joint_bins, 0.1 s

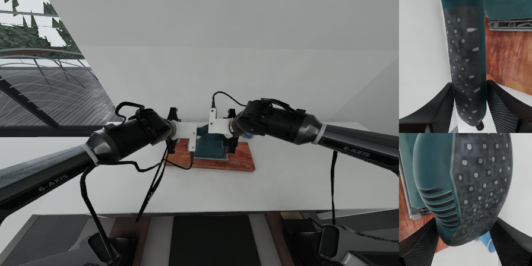R joints 44 97 -78 -25 53 -33, 349 -72 179, 53 2 -85, 85 -6 53, 61. L joints -32 83 -63 25 39 44, 357 139 188, 66 -7 -75, -75 4 -66, 37. Camera 32 55 526, 68 -3 -73, -2 -100 2

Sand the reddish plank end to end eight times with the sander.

131 133 122 128 130 130 67 135 126 130 123 126 138 0
